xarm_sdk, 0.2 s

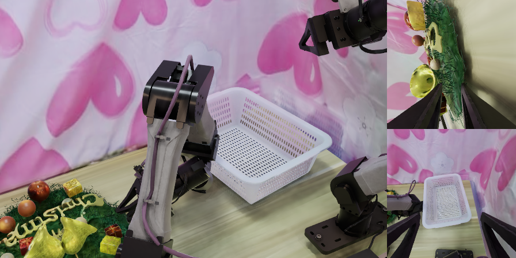R 154 -214 387, 79 3 -61, 3 -100 -1, 90. L 244 179 28, 14 88 -45, -6 -44 -89, 27. Camera -502 380 752, 75 -36 -56, -44 -90 0
right.set_servo_cartesian([154.2, -214.0, 387.3, -179.4, -52.5, 1.4])
right.set_gripper_position(850)
left.set_servo_cartesian([244.1, 179.3, 28.5, -116.7, -0.4, -9.1])
left.set_gripper_position(254)

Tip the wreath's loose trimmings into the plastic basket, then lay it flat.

right.set_servo_cartesian([153.8, -219.2, 389.9, -180.2, -52.9, 0.3])
left.set_servo_cartesian([243.1, 181.1, 33.2, -114.8, 0.8, -9.6])
left.set_gripper_position(250)
